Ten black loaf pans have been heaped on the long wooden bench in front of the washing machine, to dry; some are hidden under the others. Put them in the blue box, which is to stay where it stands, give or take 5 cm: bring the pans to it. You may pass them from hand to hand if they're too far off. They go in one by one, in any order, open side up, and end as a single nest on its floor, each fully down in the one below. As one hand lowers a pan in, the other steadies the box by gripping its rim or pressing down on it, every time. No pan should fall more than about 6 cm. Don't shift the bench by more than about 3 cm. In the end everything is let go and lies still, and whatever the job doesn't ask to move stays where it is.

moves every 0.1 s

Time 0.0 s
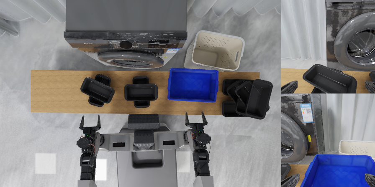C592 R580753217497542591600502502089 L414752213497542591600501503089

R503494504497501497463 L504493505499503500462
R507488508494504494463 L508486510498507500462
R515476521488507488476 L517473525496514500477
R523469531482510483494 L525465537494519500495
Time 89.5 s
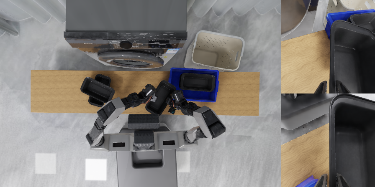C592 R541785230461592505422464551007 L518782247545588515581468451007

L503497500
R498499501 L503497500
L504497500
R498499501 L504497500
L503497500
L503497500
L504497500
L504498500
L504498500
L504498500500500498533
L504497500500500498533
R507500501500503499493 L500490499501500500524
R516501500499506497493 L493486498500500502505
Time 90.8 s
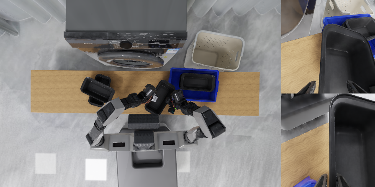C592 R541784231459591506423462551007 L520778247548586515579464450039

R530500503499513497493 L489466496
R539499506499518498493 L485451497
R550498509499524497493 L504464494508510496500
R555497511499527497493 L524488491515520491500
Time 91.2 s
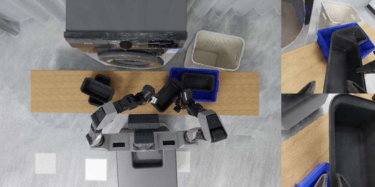C592 R555783235462591514437463568007 L521761247556581519572464441039

R559497513499529497493 L536525484516526491500
R559497513499529496493 L541548481516528492500
R560498515498530496493 L542559482516527492500
R559497517499531497493 L542561482516527492500
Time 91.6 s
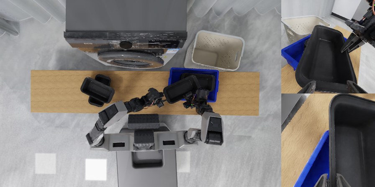C592 R575782242472592527467464587007 L540771241576564512535475410039

R558498518499530497493 L543559483516527492500
R554499516498528497493 L542560485516526492500
R545499514498524498493 L540559490514521493500
R537500511498519499493 L536560492511517495500
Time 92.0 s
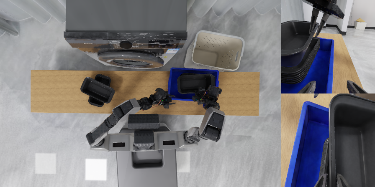C592 R593781249484592535497464593007 L559788235587550496498496400039

R526501506498513499493 L528554494506510498500
R519501503498510499493 L519549496502504501500
R510501499498506499493 L510538498500502503500
R506501497498503499493 L505529500500500503500
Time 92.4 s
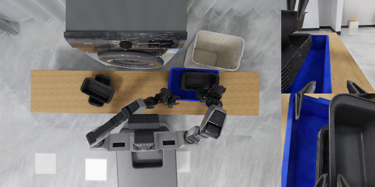C592 R598780252487592536506465593007 L568801233588547492491501400039

R503502496 L500520501500499503461
R504502496 L497514501500499503461
R503508496 L495511501499500503476
R503514496 L495510499499500503489
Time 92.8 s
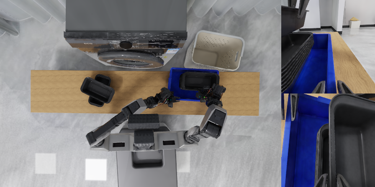C592 R599781253488592537506464593007 L569802234588547494492502400012

R503525494 L495510498499500503488
R502534493497502500493 L495510498499500503488
R501533493496502500493 L495512499499500503490
R501529492496501500493 L495515498499501503490
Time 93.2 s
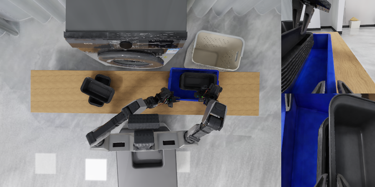C592 R599792253488592536507464593007 L569802234588547494492502400012

R501520493497501500493 L495514498499501503490
R501514494 L496514497499500503490
R500509494498501499529 L496514497499500504490
R500505493497501499529 L495515497499500504490
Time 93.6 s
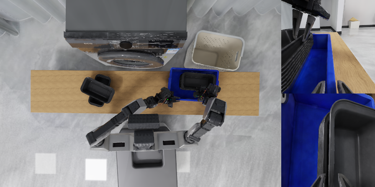C592 R599795253488592537506464593022 L569802234588547493491501400012

R500503493497501500522 L495514498499500503490
R502503493497502500505 L495515498499500504490
R502503493497502499500 L495514498499500504490
R502503493497502499500 L495514498499500503490
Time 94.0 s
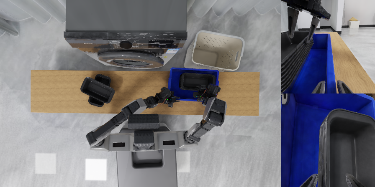C592 R599796253488592537506464593035 L569802234588547493491501400012

R502503493 L495514498499500503490
R502503493 L495514498499500503490
R502503493 L495514497499500503490
R502503493 L495514497499500503490
R502503493 L496513497499500503490
R502503493 L496513498499500504490
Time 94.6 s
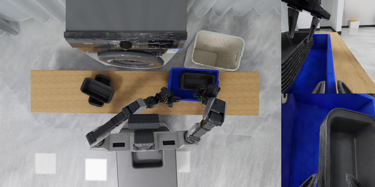C592 R599796253488592536506464593035 L569802234588547493491501400012

R501502495 L495514498499500504490
R501501496 L495514498499499503490
R501501497 L495514498499499503490
R501501498 L495514498500500503490
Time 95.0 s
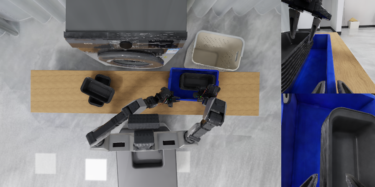C592 R599796252489593535507465594035 L569802234588547492491501400012

L495513498500500503490
L495513498499500504490
R501493498500500500516 L495511498499500504528
R501486497500500500516 L495509498499500503528
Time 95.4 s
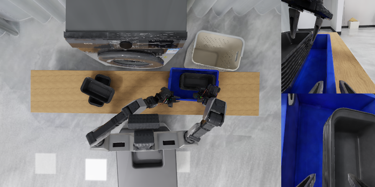C592 R599795250488593534507467594045 L569802234588547492491501400026

R503469496501500500510 L491501499499500503534
R504456496 L486492500499499504516
R505451497503501498500 L468481503502500505507
R505454498503501498500 L452473505504500506500
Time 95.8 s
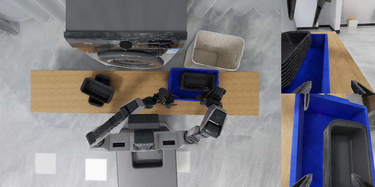C592 R600781248488594533508468594051 L562798232586550491489502401050

R503467498 L435482505505500510500
R503477500 L425494507507500513500
R502489500 L419503506507500515500
R502495500 L418503503506501515500
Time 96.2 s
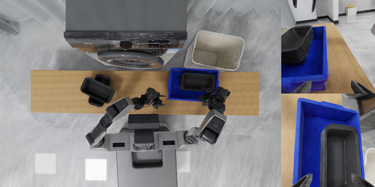C592 R600773247489593535508466594051 L535793233579562495485510402051

L420500503506501514500
L420499504507500514500
L420500503507500514500
L419500502507501514500
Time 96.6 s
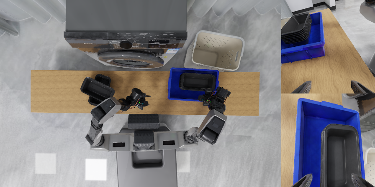C592 R601773247489593535508466594051 L507791235568573500480519404051

L419500502507500514500
L419500501506500514500
L419500500506500514500
L419500501506500514500
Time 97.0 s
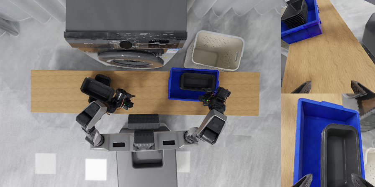C592 R601773247489593535508466594051 L478790236556582508473527407051

L419499500506500514500
L419499499506499514500
L420498499506499514500
L420498498505498513500
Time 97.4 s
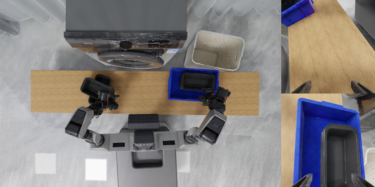C592 R601773247489593535508466594051 L449788238542589517465533412051

L420498498505498513500
L419499497505498514500
L428499496504497512500
L437500495503496510500
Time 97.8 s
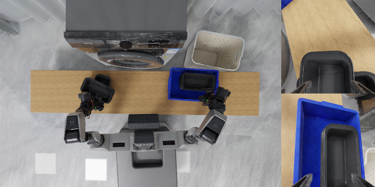C592 R601773247489593535508466594051 L421787239529592526458537417051

L455501495501497507500
L468502494499497505500
L483502494498498503500
L492503495497497502500
